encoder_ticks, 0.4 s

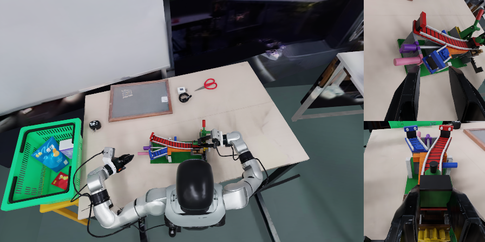R joints -38 -41 27 15 38 6 71, 295 -39 127, 1 97 -26, 100 -1 0, 28. L joints 33 69 59 -3 -72 67 -57, 209 290 177, 68 -60 -42, -31 -75 58, 29. Camera -153 31 1095, 51 2 -86, -1 -100 -2
1616,1582,2353,2222,2478,2120,2855,28,2424,2838,2721,2017,1228,2810,1398,29

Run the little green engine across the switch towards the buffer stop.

1618,1580,2354,2208,2480,2127,2848,0,2424,2838,2721,2017,1228,2810,1398,29
